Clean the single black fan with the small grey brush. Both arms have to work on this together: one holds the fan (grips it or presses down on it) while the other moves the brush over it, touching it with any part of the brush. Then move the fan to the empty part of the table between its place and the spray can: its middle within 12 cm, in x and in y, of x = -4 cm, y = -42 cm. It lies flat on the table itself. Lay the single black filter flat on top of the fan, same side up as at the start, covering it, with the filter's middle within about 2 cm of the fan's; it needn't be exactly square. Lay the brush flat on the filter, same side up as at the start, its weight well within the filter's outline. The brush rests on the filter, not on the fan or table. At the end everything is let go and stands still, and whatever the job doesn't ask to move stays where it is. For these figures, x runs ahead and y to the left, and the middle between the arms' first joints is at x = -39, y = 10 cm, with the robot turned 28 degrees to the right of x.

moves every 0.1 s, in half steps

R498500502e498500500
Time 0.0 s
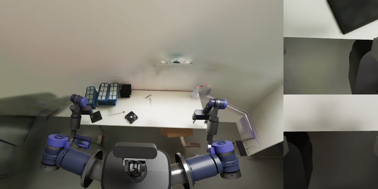C556 R620813383502600497600498495090e625796326 L378809396497600501600504498089e371796340

R490500510502504502500e494500504
R483502515502508504500e490500506
R473504521504508506500e486500509
R465506528504512506500e482500509
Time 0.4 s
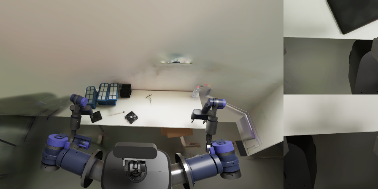C556 R617814384501600497600499490090e624796326 L378809396497600502600504498089e371796340

R457508530502516506500e477500513
R447510532504516508500e473500513
R440510537504518510500e471500513
R432510539502522510500e467498518
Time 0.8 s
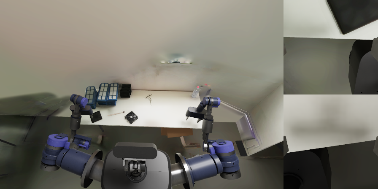C556 R606818391495600499597504475090e618796328 L378809396497600502600504498089e371796340

R426508539502524510500e465498518
R418508542503526512500e461498518
R410508542503526514500e459496518
R404506540501528514500e457496518
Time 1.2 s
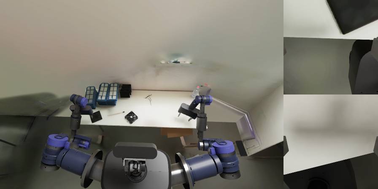C556 R588820398488599501589511456090e610796331 L378809396497600502600504498089e371796340

R398504539499530514500e457494518
R396500537499530514500e457492518
R389498535499530516500e453492516
R389496531497530516500e453492514
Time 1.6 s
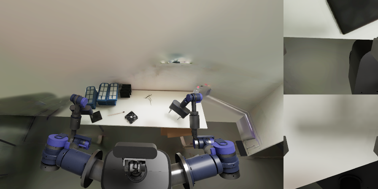C556 R569822404480598502576517438090e602795334 L378809396497600502600504498089e371796340

R385494527495532516500e453490516
R379492526495532516500e453488516
R381490521493530514500e453486516
R381488517491530514500e453486516
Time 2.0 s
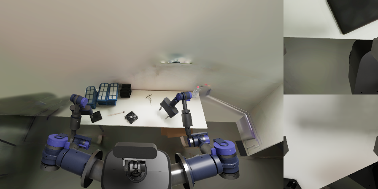C556 R542821409470595503554520418090e591792337 L378809396497600502600504498089e371796340

R384486513491532514500e457486512
R384484509491530514500e456486510
R388482505491528514500e458484510
R392482503489528515500e458484510
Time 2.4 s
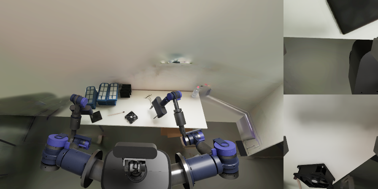C556 R519819409462592503532516407090e582790339 L378809396497600502600504498089e371796340

R398482501489526513500e460484510
R402480498489526513500e462484508
R410480496488524511500e466484508
R418482494488522511500e468484507
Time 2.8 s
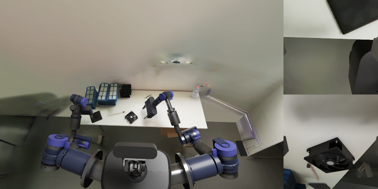C556 R500817408456590503512509401090e575787341 L378809396497600502600504498089e371796340

R426482495490520510500e472486505
R432482495492516508500e474486505
R442482495492514506500e476486505
R450484494492514506500e480488505
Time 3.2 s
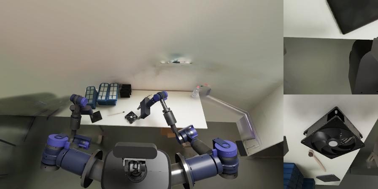C556 R489815406453588502500503400090e571785341 L378809396497600502600504498089e371796340

R460486498494510506500e484490503
R472488499496506504500e488492503
R482490501e494494504
R490492504e498498502
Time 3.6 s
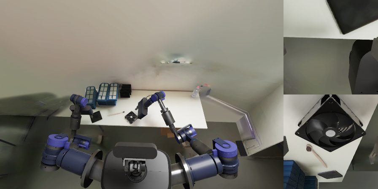C556 R483814405451587501496499400090e569784341 L378809396497600502600504498089e371796340

R496494506
R496494504
R496492504
R496492504
R496496504
hold
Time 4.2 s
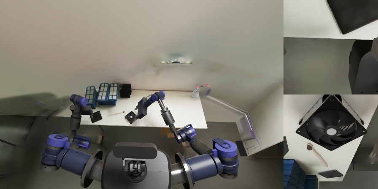C556 R482814405451587502495500400090e568783342 L378809396497600502600504498089e371796340

hold
hold
L504502502500498500500e502500500
L518506507500490500500e510500502
L535510514502478500500e522500505
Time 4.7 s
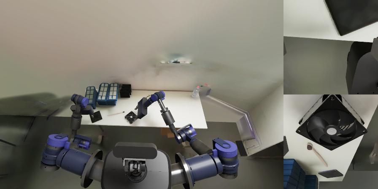C556 R482814405451587502495500400090e568783342 L380810397496600501600504504089e372796340

L551512520502472498500e530502507
L563516521502466498500e536500508
L571516523502462498500e540500508
L573516525502462498500e544498508
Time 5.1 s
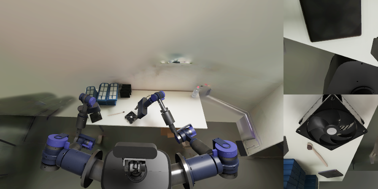C556 R482814405451587502495500400090e568783342 L393813402497600502595502531089e380796342

L573514523504462500500e542498508
L569512519504464500500e540498506
L561510515504470498500e534498504
L547506512502478498500e526498505
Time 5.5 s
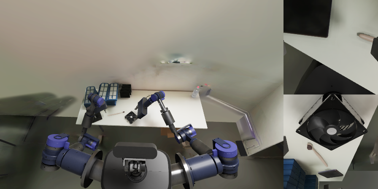C556 R482814405451587502495500400090e568783342 L406815406497600504584500554089e387796343

L526502507502488500500e516498503
L512500503e506500502
hold
hold
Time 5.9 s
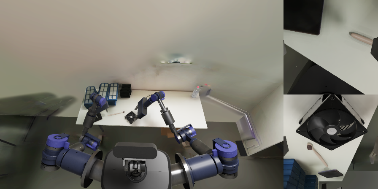C556 R482814405451587502495500400090e568783342 L409816406497600505582500557089e389795343

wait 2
L502500500e500500502
L506502502500492500500e504498502
L512504505500482500500e508498502
L520506509500476498500e512498503
L527506511502470498500e516498501
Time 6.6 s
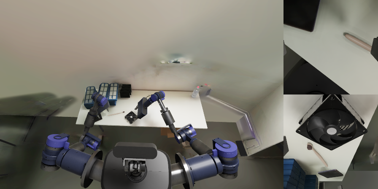C556 R482814405451587502495500400090e568783342 L411816407497600504575499567089e390795344

L531508513504464498500e518498501
L535508512504460498500e518498501
L539508512502456496500e522496503
L541510514502454496500e524496505
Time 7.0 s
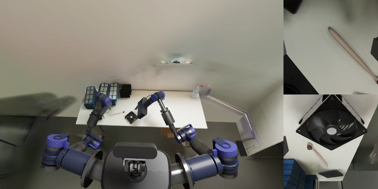C556 R482814405451587502495500400090e568783342 L420818410497600506546496588089e395794344

L541508514504454498500e522496503
L543508514504454496500e522496503
L543508512504456496500e522496503
L541508512504456496500e522496503
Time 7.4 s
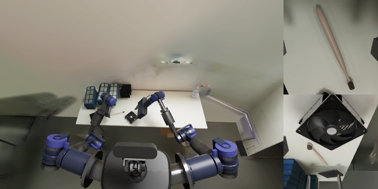C556 R482814405451587502495500400090e568783342 L428820413498600508512492599089e399793345

L537508510504458496500e522496503
L533506511502464498500e520496503
L530504509502470498500e518494503
L526502507504474498500e514496501
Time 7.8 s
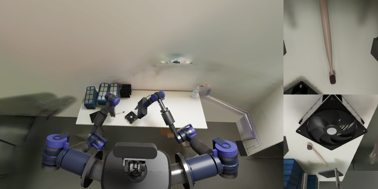C556 R482814405451587502495500400090e568783342 L435822415497600509488491599089e403793345

L518502503502482498500e508498500
L510502502500490498500e504498500
L504500502e502500500
hold
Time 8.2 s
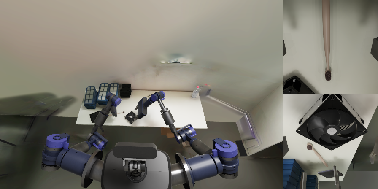C556 R482814405451587502495500400090e568783342 L437822415498599510479490597089e404792345

hold
hold
hold
R500508500500502500473 L498508500498500500482
R500516500500502500473 L494516498494500498482
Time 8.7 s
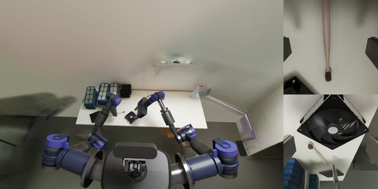C556 R482814406450587503495500400070e568784342 L437823415498600509479491597076e404792345

R498514498500500500490 L494516498494500498493
R498514498500500500475 L494514500494500498480
R498514500500500500475e516504507 L494512500494498500480e480498511
R500514498500500500491e518502509 L496512500496498500492e476498511
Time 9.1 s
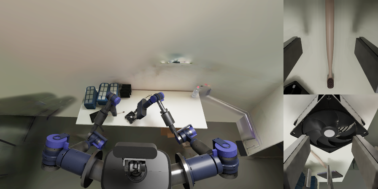C556 R481817404450586502495499400043e569784341 L437826415499600504478496597055e403792346

R502512498 L496510500498500498500
R500510500500500500486 L496510498496500498486
R498510498500500500486 L496510498496500500486
R500508500500500500495 L496508500498500500494
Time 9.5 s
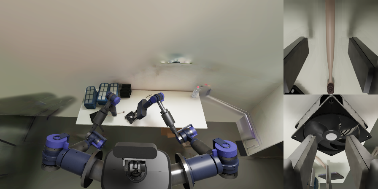C556 R481818405450586502494500400029e571785341 L436828415499600502478498598041e401792347

R500508500 L498508500
R500508500e512500507 L498508500
R500506500e514500509 L498506500498500500500e486498507
R502504500 L498504500e484496509
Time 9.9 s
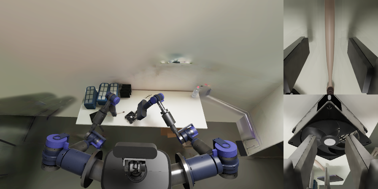C556 R481821405450587502495499400029e573785342 L435829415500600501478499598040e399792347

R500504500 L498504500
R500506500 L500506500
R500506500 L500506500
R500504500 L498504500
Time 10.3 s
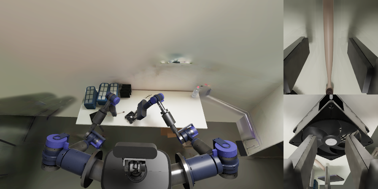C556 R481821405450586502495500400029e573785342 L436830415500600501478499598040e399792348

R500504500 L498504498498500500500
R500504500 L500506500
R500506500e512498507 L500506500
R500506498e512498509 L500504500
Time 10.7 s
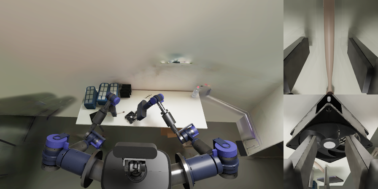C556 R481823404450587502495499400029e574786342 L435831415500600500478499598040e398792348

R502506500 L500504500
R500504500 L498506500e488500503
L498506500e486500503
L498502498
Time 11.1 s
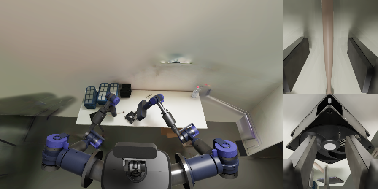C556 R481823405450586502495500400029e575786342 L435832415500600500478500598040e397792348

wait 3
L500504500
L500508500
L500504500500500498460
L500500500500500498460
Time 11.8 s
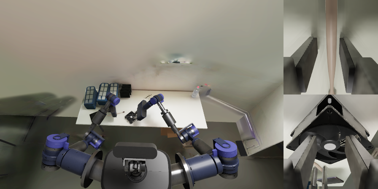C556 R481823405450586502495500400029e575786342 L436832414500600500479500598022e397792348

L494500502500498500478
L498498500500498500491
L500498500500500500491
L498500500500500500491
R500502500 L500490498
